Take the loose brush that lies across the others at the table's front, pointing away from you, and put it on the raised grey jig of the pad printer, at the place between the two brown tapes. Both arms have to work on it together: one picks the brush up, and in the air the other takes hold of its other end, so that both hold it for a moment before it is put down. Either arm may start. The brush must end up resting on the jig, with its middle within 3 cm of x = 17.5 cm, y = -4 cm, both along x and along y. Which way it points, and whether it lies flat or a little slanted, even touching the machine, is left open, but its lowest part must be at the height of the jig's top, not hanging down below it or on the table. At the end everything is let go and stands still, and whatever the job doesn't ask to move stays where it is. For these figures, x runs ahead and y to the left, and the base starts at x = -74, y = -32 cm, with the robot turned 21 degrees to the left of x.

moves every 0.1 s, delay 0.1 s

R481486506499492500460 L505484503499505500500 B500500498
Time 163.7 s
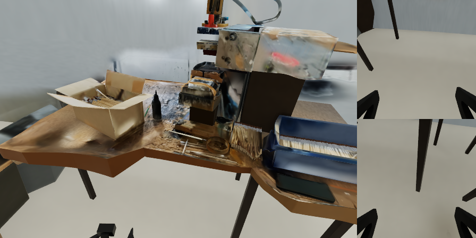C532 R580660308503561579600497499089e575642158 L451658328499536593600503500089e458648170 E500531

R460473509498483500460 L510468506499509500500
R450461515499478500460 L511453509500512501500
R454460517500479498468 L510451511501512502500
R452462516498478498484e659479591 L509454510500511501500
R441459517496473497495e669467621 L509455510500511501500
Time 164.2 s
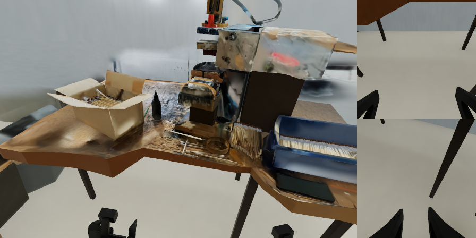C532 R565648313485560578598499519026e591644169 L457643330513540591599503484089e449650176 E500531

R426453519494467497500e670455652 L510454510500512501500
R436457516495471496500e655452645 L506470507501507501500
R431452518494467494500e646443666 L505469507501507501500
R424450519493463492500e636430687 L509466506499509500500e470499532
R437458515492467491500e622427671 L507473506499507500500e472498526
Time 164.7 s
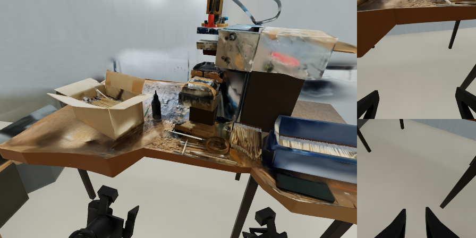C532 R548638319468558575593502538023e616643190 L462627332530544585594500467089e434651190 E500531

R431455518492464490500e607419685 L504465508502507502500
R432456520492463489500e595412688 L505471506500507501500
R432457523491462488500e584405690 L509470505499509501500e418468535
R444464520492467487500e579402674 L502476506500506503500e430469528
R443463523492466487500e569397676 L504473505500507503500e430465532
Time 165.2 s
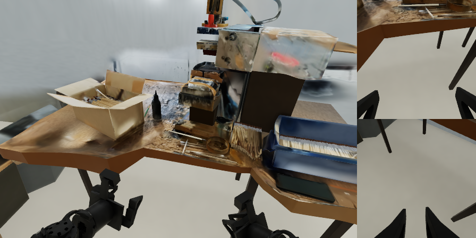C532 R533629323454557568584503554023e629638214 L464615335536543583591502459089e414645201 E500531

R450466522492469487500e563396665 L505478504500506502500e443468527
R448467529492467486500e552394666 L505474505500507502500e448467530
R446467535493466486500e542390667 L505470506500508502500e451465534
R442467541493464486500e532387668 L505467507500508502500e456464536
R451471539493468487500e531387655 L502477506501504502500
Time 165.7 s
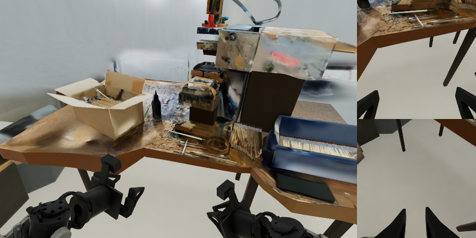C532 R523624325445558560575503567023e635632234 L467605336546545576586501448089e393633213 E500531

R456473538493470487500e529386645 L500486504502502501500
R463476538494480487500e522397631 L504482504500504500500e479478518
R469478538494490488500e515408619 L509471505499508500500e470465531
R475480536494495489500e513412608 L505468507500508501500e468461531
R480483536495503490500e506422598 L500459512503507502500e472461534
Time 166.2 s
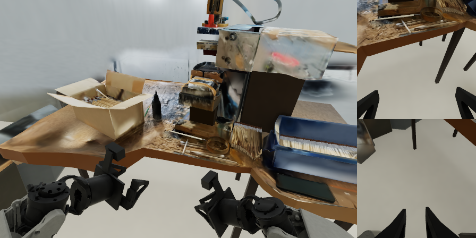C532 R515622328440561552567503575023e637624250 L471598337552547571581500441089e383623222 E500531

R484486535495510490500e500432588 L506462509500508501500
R488489531496512491500e499436579 L507471506500507501500
R491491529496518492500e494445571 L506465507501508501500e481462528
R494494527497522493500e488455563 L508462507500509501500e480455529
R496496523497522493500e489459555 L505467506500507501500e481456523
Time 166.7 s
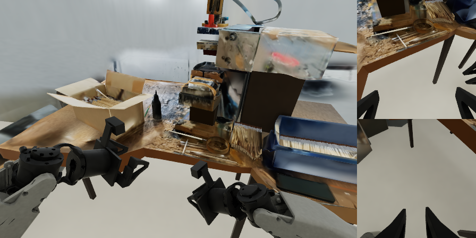C532 R510619334445564553571502570023e637614266 L473585339559549564573501432089e374608235 E500531

R497499519498523494500e493444558 L504460509501508500500e486460526
R497500514498522496500e501383578 L506460508501509500500e488460526
R500501513498522496500e498351584 L505462508501508500500e491464525
R505502513499520496500e499360575 L503469506501505500500e491470517
R510505515499522495500e492345576 L503473504501504500500e493473515
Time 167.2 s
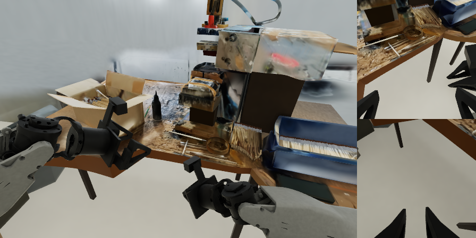C532 R506619337453566559580503560023e636599280 L476573342566550555564500423089e369592244 E500531

R514506515499524495500e486338574 L502475504501504500500
R518506517499525495500e482337570 L503477504501503500500
R523507519500525495500e483351561 L503481504501502500500e495481511
R527511521500525494500e484367552 L503484502501503499500e492473505
R530515520499523494500e486383544 L502484502e492474504
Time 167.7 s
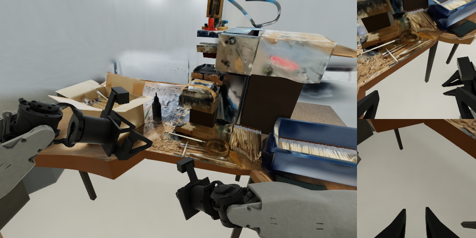C532 R502619336455566560582505557023e634586290 L478570343569551552560500420089e367587248 E500531

R532513520500521494500e488396536 L497485503
R531509520501519495500e490409529 L499487503
R530506519501516495500e492423523 L501494501
R526503517501513496500e493438517 L502497500
R521500514502510496500e495453512 L502497500
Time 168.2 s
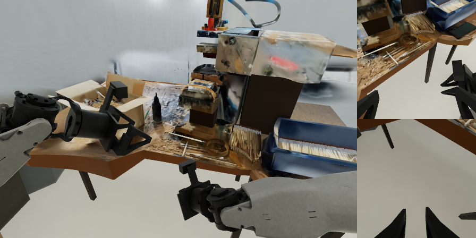C532 R505623338463568564588504546023e632569297 L477567343569550552560501420089e365581248 E500531

R514497510502506497500e496469508 L502496500
R504495505 L501497500
R498497500 L501497500
R498502497 L500498500
R500502497 L500497500
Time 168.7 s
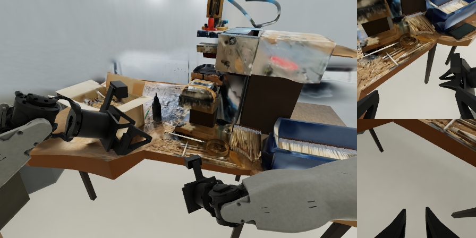C532 R510622342470567568592501540023e631558300 L477566343569550552559501420089e365581248 E500531

R500502497 L500498500
R499502498 L500498500
R499501498 L500498500
L500498500
hold
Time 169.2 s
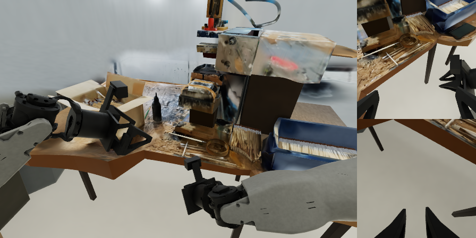C532 R509623342470567567592501540023e631559300 L477566343570550552559501420089e365581249 E500531

R500498500 L500498500
R500498500
R500498500 L500498500
R500498500 L500498500
R501498500
R500498500 L500498500
R500498500 B502504496
R500498500 L500498500 B504509492
R500498500 L500498500 B506513490
R500498500 L500498500 B508517487
R500498500 L500498500 B509518487
R500498500 L500498500 B509518487
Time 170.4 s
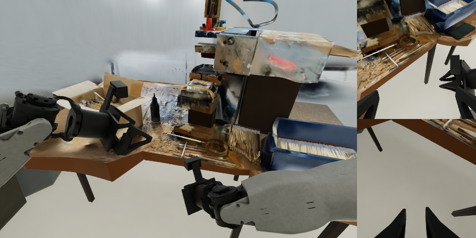C532 R509623341470567567592501540023e631559300 L477566343570550552559501420089e365581248 E500531

R500498500 B509518487
R500498500 B509518486
R500498500 L500498500 B509518486
R500497500 L500498500 B509519487
R500498500 L500498500 B509519487
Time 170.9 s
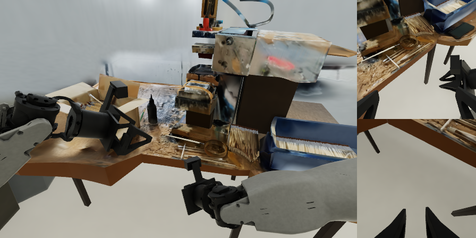C532 R509623341470567567592501540023e631559300 L477566343570550552559501420089e365581248 E500531

R500498500 L500498500 B509519487
R501498500 L500498500 B509518486
R500498500 L500498500 B509518486
R500498500 L500498500 B509518487
R500498500 L500498500 B509518487
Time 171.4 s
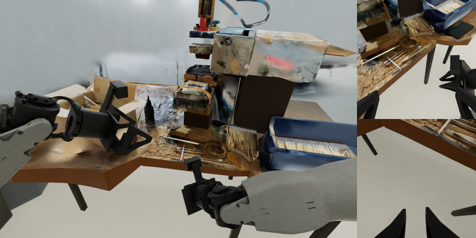C532 R509623341470567567592501540023e631559300 L477566343570550552559501420089e365581248 E500531

R500498500 L500498500 B509519487
R500497500 L500498500 B508519487
R500498500 L500498500 B508519487
R500497500 L500498500 B508518487
R500497500 L500498500 B509518487
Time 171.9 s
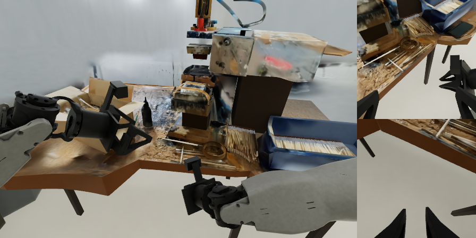C532 R509623341470567567592501540023e631559300 L477566343570550552559501420089e365581248 E500531

R500498500 L500498500 B509518487
L500498500 B509518487
R500498500 L500498500 B509519487
R500498500 L500498500 B509519487
R500498500 L500497500 B509519487
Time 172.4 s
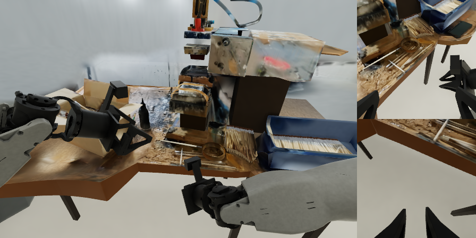C532 R509623341470567567592501540023e631559300 L477566343570550552559501420089e365581248 E500531

R500497500 L500498500 B509519487
R500498500 L500498500 B509518486
R500498500 L500498500 B509518486
L500498500 B509518487
R500498500 L500498500 B508518487
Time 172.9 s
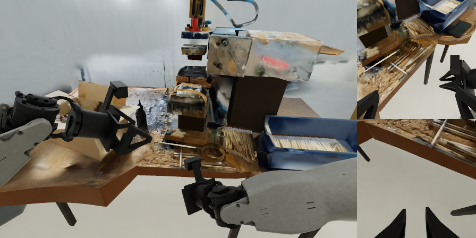C532 R509623341470567567592501540023e631559300 L477566343570550552559501420089e365581248 E500531

R500498500 L500498500 B508519487
R500498500 L500498500 B508519487
R500498500 L500498500 B509519486
R500498500 L500498500 B509519487
R500498500 L500498500 B509518487
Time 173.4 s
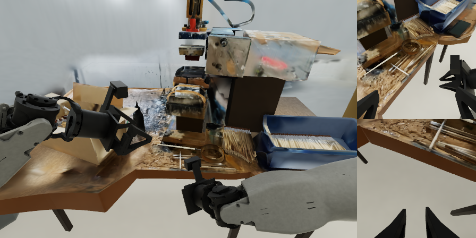C532 R509623341470567567592501540023e631559300 L477566343570550552559501420089e365581248 E500531

R500498500 L500497500 B509518487
R500498500 L500497500 B508518487
R500498500 L500498500 B508518486
R500498500 L500498500 B508519486
R500498500 L500497500 B509519486
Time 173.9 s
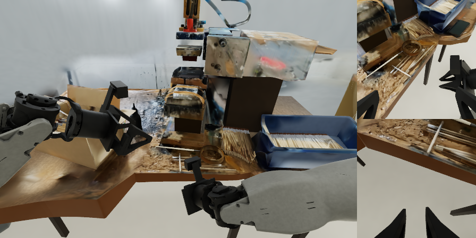C532 R509623341470567567592501540023e631559300 L477566343570550552559501420089e365581248 E500531

R500498500 L500498500 B509519487
R500498500 L500498500 B509519487
R500498500 L500497500 B509518487
R500498500 L500498500 B508518487
R500498500 L500498500 B508518487
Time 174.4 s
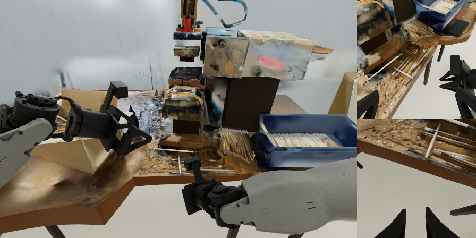C532 R509623341470567567592501540023e631559300 L477566343570550552559501420089e365581248 E500531

R500498500 B508518487
R500498500 L500498500 B508519487
R500498500 L500498500 B509519487
R500498500 L500498500 B509519487
R500498500 L500498500 B509519487
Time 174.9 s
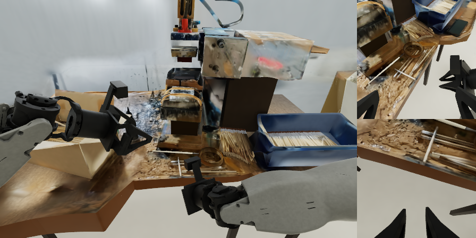C532 R509623341470567567592501540023e631559300 L477566343570550552559501420089e365581248 E500531

R500498500 L500498500 B509519487
R500498500 L500498500 B508518487
R500497500 L500498500 B508518487
R500497500 L500498500 B508518486
R500498500 L500498500 B508518487
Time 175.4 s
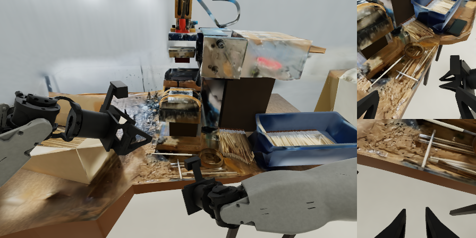C532 R509623341470567567592501540023e631559300 L477566343570550552559501420089e365581248 E500531

R500498500 L500497500 B509519487
R500498500 L500498500 B509519487
R500498500 L500498500 B509519487
R500498500 L500498500 B508519486
R500498500 L500498500 B508519486
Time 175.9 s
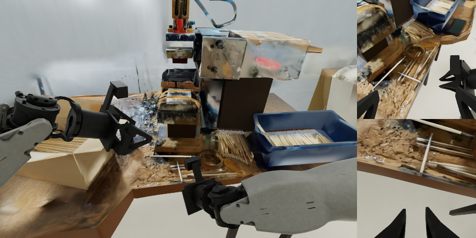C532 R509623341470567567592501540023e631559300 L477566343570550552559501420089e365581248 E500531

R500498500 L500498500 B508518486
R500498500 L500498500 B508518487
R500498500 L500498500 B508518487
R500498500 L500498500 B508518487
R500498500 L500498500 B508519487
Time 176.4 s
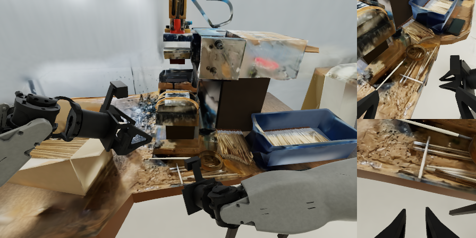C532 R509623341470567567592501540023e631559300 L477566343570550552559501420089e365581248 E500531

R500498500 L500498500 B509519486
R500498500 L500498500 B509519487
R500498500 L500498500 B509519487
R500498500 L500498500 B508519487
R500498500 L500498500 B508518487
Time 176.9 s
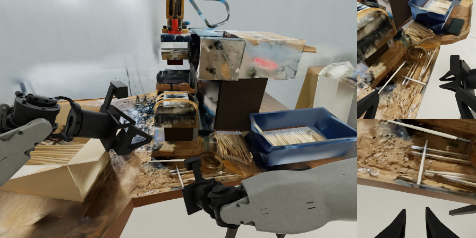C532 R509623341470567567592501540023e631559300 L477566343570550552559501420089e365581248 E500531

R500498500 L500498500 B508518486
R500498500 L500497500 B508518487
R500498500 L500498500 B508519487
R500498500 L500498500 B508519487
R500498500 L500498500 B508519487
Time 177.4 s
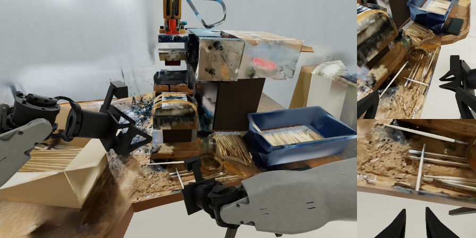C532 R509623341470567567592501540023e631559300 L477566343570550552559501420089e365581248 E500531

R500498500 L500498500 B508519486
R500497500 L500498500 B508518486
R500498500 L500498500 B508518487
R500498500 L500498500 B506514491
R500497500 L500498500 B504510495
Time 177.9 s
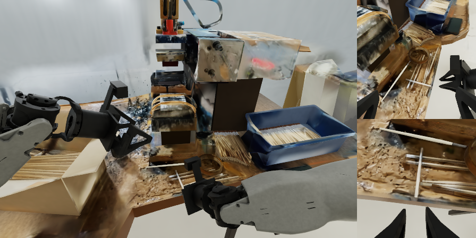C532 R509623341470567567592501540023e631559300 L477566343570550552559501420089e366581247 E500531

R500498500 L500498500 B502506498
R500498501 L500498500
R500498500 L500498500
R500498500 L500498500
R500498500 L500498500
R495505512498503500500 L500497500
R491512525496505499500 L500498500
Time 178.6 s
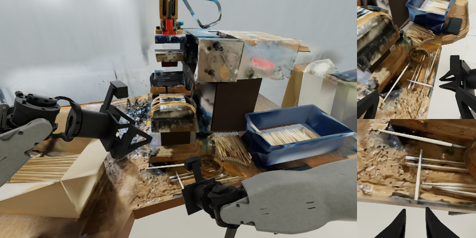C532 R509623342470568567592501540023e630559300 L477566343570550552559501420089e365581248 E500531

R490510522497504499500 L500498500
R490511518497503498500 L500498500
R489511516496503499500 L500498500
R492512521497504498500 L500498500
R493507511 L500498500
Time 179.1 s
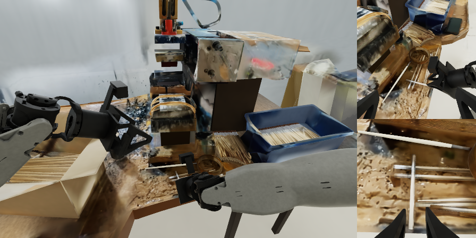C532 R506631354478573565595501531023e622561305 L477566343570550552559501420089e365581248 E500531

R494506507 L500498500
R495507506 L500498500
R497508508e499523497 L500498500
R497506507e501526495 L500498500
R498510503 L500498500
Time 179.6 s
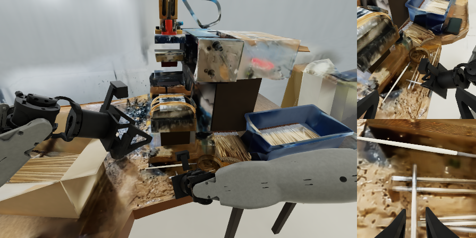C532 R502632358477572565595501532023e619565306 L477566343570550552559501420089e365581248 E500531

R500511502 L500498500
R499505505e499513497 L500497500
R498502506499500500500e499516496 L500498500
R499505504 L500498500
R501507500499500499477 L500498500
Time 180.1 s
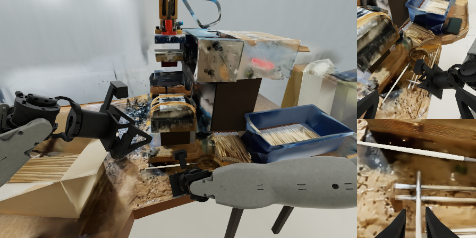C532 R502636360478573564595501531023e618572305 L477566343570550552559501420089e365581248 E500531

R500502499500500500477 L500498500
R500498500500500500489 L500498500
R500498500500500500495 L500498500
R500498500500500500495 L500498500
R500497500500500500495 L500498500
R500498500 L500498500
L500498500
R500498500 L500498500
R500498500 L500497500
L500498500
R500498500 L500498500
R500498500 L500498500
R500498500 L500498500
R500498500 L500498500
L500498500
R500498500 L500498500
R500498500 L500498500
R500498500 L500498500
R500484500500496500495 L499500502499503500460
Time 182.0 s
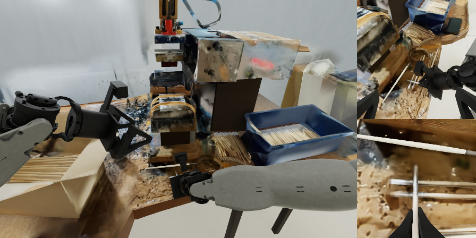C532 R502637359478574564595501531006e619573305 L477566343570550552559501420089e365580248 E500531

R500469500500491501495 L498502504500506500460
R500463501501485502495e522497488 L496504507500507500460e495484499
R503461505503484502495e525502484 L495502507501507500478e495481499
R506475501501483502495 L493499507501507500494
R508488495498482500495 L491496511502505500500
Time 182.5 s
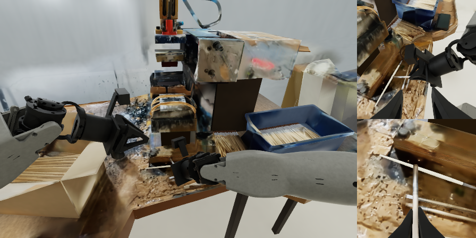C532 R501623360461572557584502554006e626571301 L477571345576550541548499412033e365578249 E500531

R504476499501482501495e518498487 L496500508501506499500
R503466505503483501495e515499489 L498505506500507500500e500492504
R503470503502483502495 L499504507500508500500e501492506
R505481498500482500495 L497498508502507500500
R506475503502483501495 L497494510503506499500
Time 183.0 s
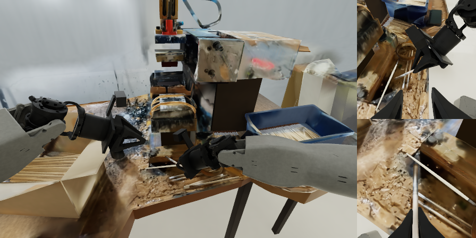C532 R501613357442571540560504580006e633568297 L475574348581550532537499407033e365577251 E500531

R505468506503483501495 L501501507501507499500
R504466506503483501495 L503505506500508499500
R504468505502483501495 L503504506500507499500
R505470505502482501495e502484500 L504501507501507499500
R505471505502482502495e501487501 L505501506501507500500
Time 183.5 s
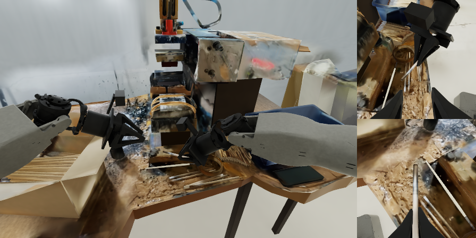C532 R502602357431569523534503594006e636560296 L476576350585548523527499404033e367578254 E500531

R504471505502483502495 L507502507500506500500
R503472503502483502495 L510503506500505499500
R502470505503484502495 L513503506501503499500
R501474505503486502495e494494505 L515503504
R499478503502488501495e493500506 L513502504
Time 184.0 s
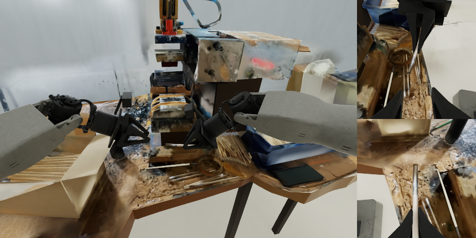C532 R505590359426567502504502600006e635554297 L480579353587548516519498402033e371581260 E500531

R498489500500494501495 L508499503
R500497499500495500495 L502497502
R500494499500494500495 L500497502
R500489500501493501495 L499497502
R499487502502494501495e495500503 L499497502
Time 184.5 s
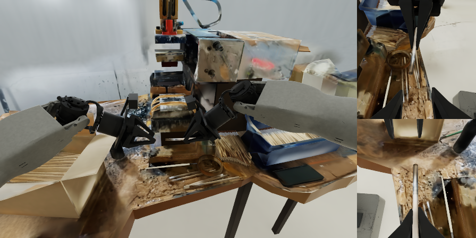C532 R505586359425566492491501600006e633554298 L483580353587547515517499402033e372583262 E500531

R499487500501494501495e495501503 L499497501
R499488500501494501495 L499498501
R499495500500496500495
R499497500 L500498500e498493500
R499497499 L500498500e498493500
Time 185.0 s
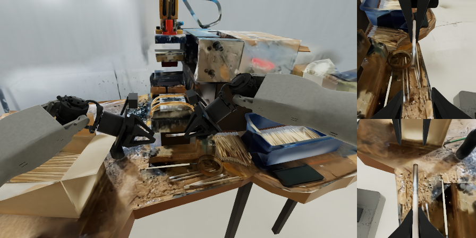C532 R506582359426566488484500599006e631553300 L483580354587548515518499402033e372582262 E500531

R499497499 L500496500
R499497499 L498495500
R499496499 L499498499
R499497499
R499497500
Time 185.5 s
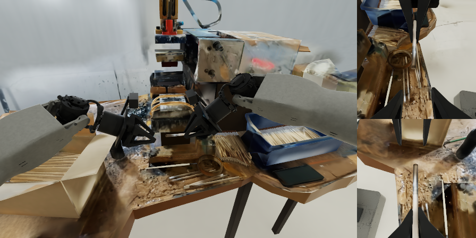C532 R506582359426566488484500599006e631553300 L483580354587547516518499402033e372582262 E500531

R500497500
R500497499 L501498500
R500497500 L501497500
R500498501 L500498500
R500498500 L500498500
R500498500
L500498500
R500498500 L500498500
R500498500
L500498500
hold
R500498499 L513498504
L522498506500501501500
R500498500 L527498507
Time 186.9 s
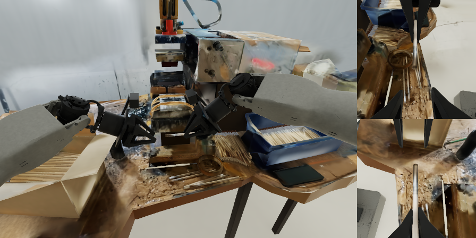C532 R505582359426566488483500599006e631553300 L485580355586548516519499402033e373582264 E500531

R500498501 L519497504
L514497503
R500498500 L512498504
R500498500 L512499504
R500498500 L513498503
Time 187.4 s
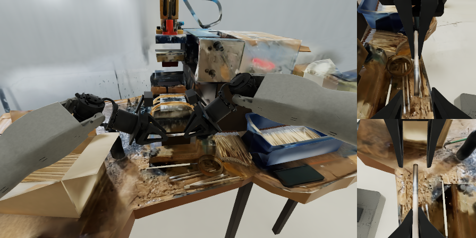C532 R505582359426566488483500599006e631553300 L492580356587548515517499401033e377584269 E500531

R500498500 L511499502
R500498500 L509499502e503494506
L508498503e502493506
R500498500 L508496502
R500498500 L505493503
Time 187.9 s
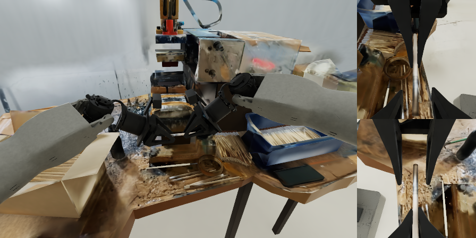C532 R505582359426566488483500599006e631553300 L497582357586549514517499401033e379584272 E500531

R500498500 L504496501501500500467
R500498500 L502497501500500501467
R500498500 L501497501500500501481
R500498500 L501496501500500500495
L501497501501500500495
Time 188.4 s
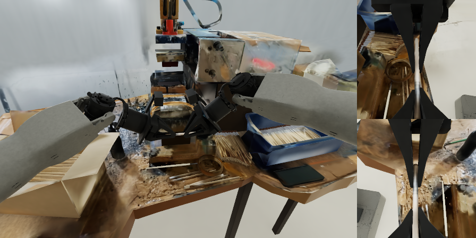C532 R505581359425565487483500599006e631553300 L498580357586549515517499401006e380584273 E500531

L501498500500500500495
hold
L501498500
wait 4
R500498500
R500498500
R500498500
R500498500
R500498500
R500498500
R500498500
R500498500500500500520
R500498500500500500520
R500498500500500500517
R500497500
R500497500
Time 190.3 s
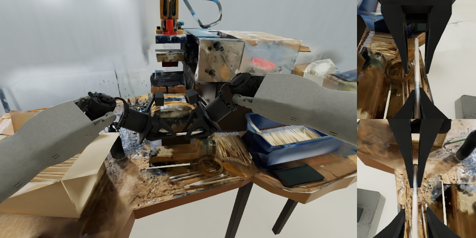C532 R506582359426566488483500599024e632553299 L498580358586549515517499401006e380584274 E500531

R500497500
R500498500
R515498502 L499493500
R530498503 L499488500
R529498504 L500487500
R530497505 L497478510501498500495
R528497500e517504486 L495472519500497501495
